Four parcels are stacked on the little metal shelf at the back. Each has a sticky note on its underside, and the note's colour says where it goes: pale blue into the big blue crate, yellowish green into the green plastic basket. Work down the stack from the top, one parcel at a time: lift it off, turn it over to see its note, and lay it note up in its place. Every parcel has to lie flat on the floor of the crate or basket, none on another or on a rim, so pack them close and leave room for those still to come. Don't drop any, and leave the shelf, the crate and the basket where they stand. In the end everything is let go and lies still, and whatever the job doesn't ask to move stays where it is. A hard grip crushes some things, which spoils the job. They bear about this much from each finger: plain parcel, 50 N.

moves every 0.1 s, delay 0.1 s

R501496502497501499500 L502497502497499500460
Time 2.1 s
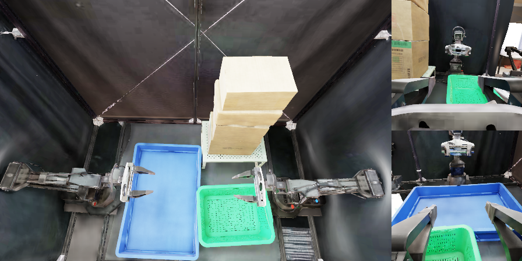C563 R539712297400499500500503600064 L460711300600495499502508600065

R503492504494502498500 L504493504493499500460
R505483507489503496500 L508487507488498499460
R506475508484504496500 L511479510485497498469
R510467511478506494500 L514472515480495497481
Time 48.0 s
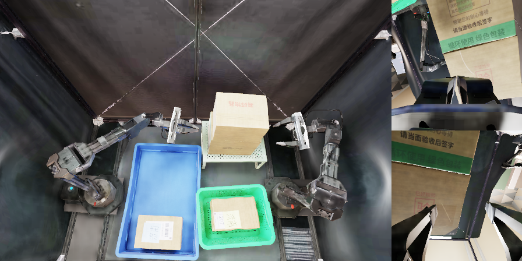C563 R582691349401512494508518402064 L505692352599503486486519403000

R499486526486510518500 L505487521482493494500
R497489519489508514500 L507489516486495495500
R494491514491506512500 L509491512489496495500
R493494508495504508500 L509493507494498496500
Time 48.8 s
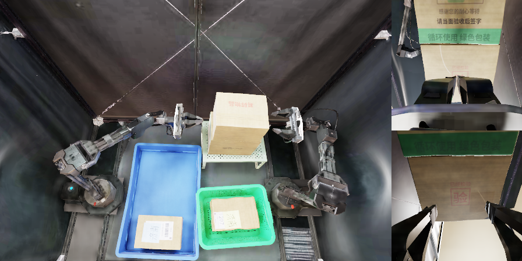C563 R579688358400492506494501400064 L509690359600495496496500400000

R501497499 L501495500
R501497498 L500496499
R501497498 L500497499
R500498499 L500498499
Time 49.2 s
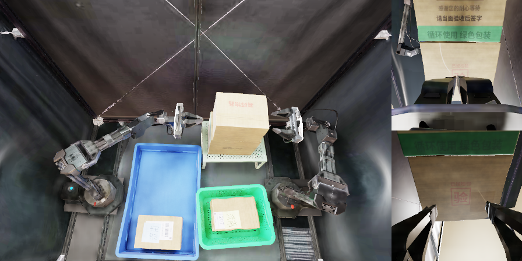C563 R579687358401491506494501400064 L509689359600494495495500400000

hold
hold
hold
hold
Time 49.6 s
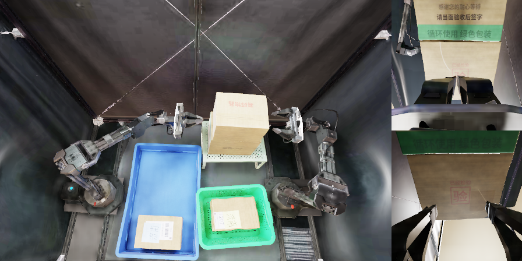C563 R579687358401491506493501400064 L509689359600494495495499400000

R491500500500499500500 L511500499500499500500
R482500500 L519499499
R478500499500498500500 L522500498500498501500
R484500500 L516500499
R487500501 L513501501
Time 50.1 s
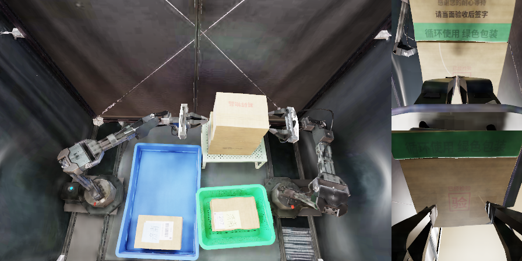C563 R573687358401491504496501400064 L515688358600494496496499400000

R488500501 L511500501
R488500500 L510500500
R491500500 L508501500
R494501499500499500500 L506501497500501500500
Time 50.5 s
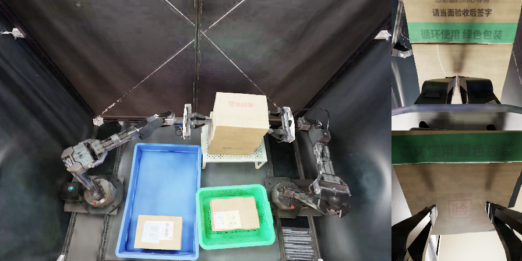C563 R570687358401491505495501400064 L519688358600494497497499400000

R495501498 L504502496
R495501497500498500500 L504502494
R495500497 L504502493500502500500
R496500497 L504502493
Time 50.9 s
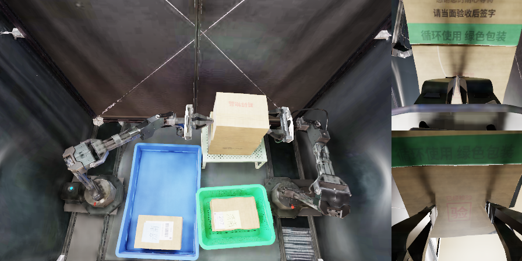C563 R569687358401490504495501400064 L520689358600494496496499400000

R496501497 L504502493
R496501497 L504501494
R496501497 L504501494
R496500497 L504502494
R496500497 L504501493
R496500497 L503501494
R496500497 L504501493
R496501497 L504502493
R496501497 L504502493
R496500497 L504502493
R496500497 L504502493
R496501497 L504502493
R493492493502497500500 L506495487502502501500
R490484489504496500500 L507489481504503500500
